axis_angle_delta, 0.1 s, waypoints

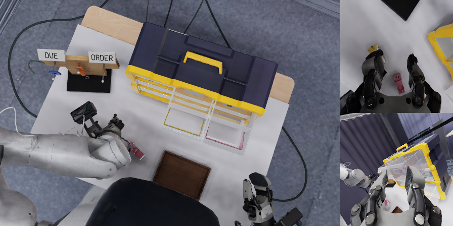R 272 -213 298, 72 59 36, 69 -55 -47, 37. L 287 233 105, 42 31 -85, 79 -59 18, 47. Camera 204 -8 1376, 14 5 -99, 36 -93 0

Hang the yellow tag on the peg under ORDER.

right position: 0.0 0.1 0.1; rotation: 0.57 0.72 0.39 0.6; gripper: 3.7
left position: -2.5 1.7 -0.5; rotation: -0.25 0.49 0.83 17.1; gripper: 4.8
